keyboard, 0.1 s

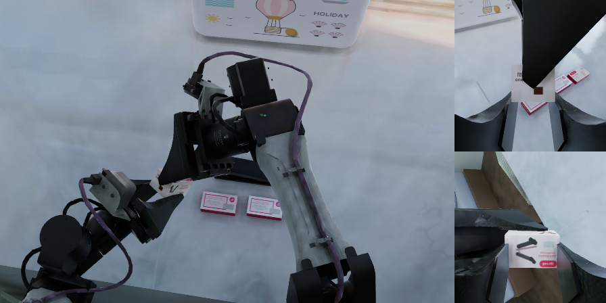R -84 850 342, -83 56 1, 52 77 36, 52. L -97 870 323, 72 0 69, 68 -15 -72, 36. Camera 1033, 0 91 41, 100 0 0

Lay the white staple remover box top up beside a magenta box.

R> a1 w2 i1 x41 L> z17
